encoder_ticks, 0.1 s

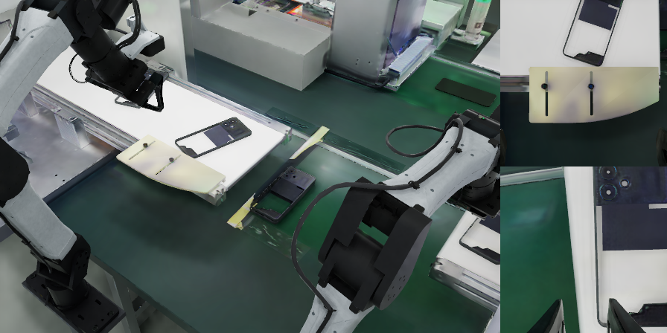R joints -10 119 117 -62 -1 -3, 495 -311 185, 44 -5 -90, -11 -99 0, 30. L joints 12 77 97 -84 6 10, 273 270 300, 46 -1 -89, 0 -100 2, 98. Camera -214 -358 822, 59 44 -67, 60 -80 0
1940,3403,3383,1342,2033,2011,30,2188,2919,3154,1091,2121,2164,98

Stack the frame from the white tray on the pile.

1934,3419,3389,1355,2024,2001,30,2188,2919,3154,1091,2121,2164,98
